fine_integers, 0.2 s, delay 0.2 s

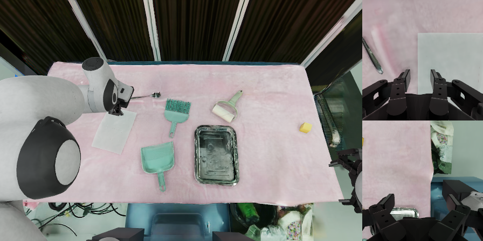R 265 -435 298, -2 1 -100, -100 -2 2, 85. L 602 285 19, 0 0 -100, -98 22 0, 35. Camera 195 -17 850, 39 2 -92, 4 -100 -1
26525,-43452,29789,22349,-21977,-254,8494,60242,28487,1937,19623,-24502,57,3461

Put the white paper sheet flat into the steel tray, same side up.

26534,-43462,29798,22355,-21982,-238,8494,60324,28476,1703,19637,-24522,-85,45
